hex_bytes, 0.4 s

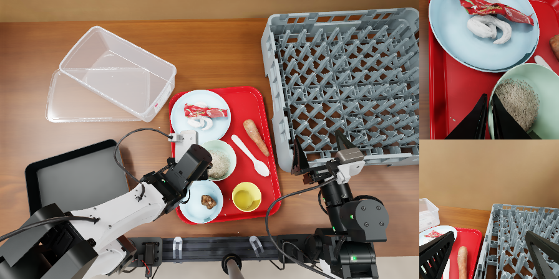R 244 567 180, -20 -1 98, 98 -2 20, 94. L -38 742 183, 19 80 57, 97 -23 -1, 10. Camera 789, 0 95 30, 100 0 0

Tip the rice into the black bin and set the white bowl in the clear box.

80080080080080080000080580A7F98048027F6FFF
